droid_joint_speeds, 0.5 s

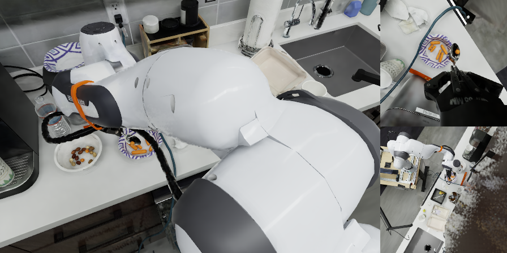R joints -6 16 1 -105 7 123 -32, 629 -32 134, 2 11 -99, -39 92 9, 7. Camera 166 107 758, 42 -41 -81, -69 -72 0

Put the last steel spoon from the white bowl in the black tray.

[-0.09, -0.04, -0.15, -0.07, 0.01, -0.09, 0.32, 1.00]
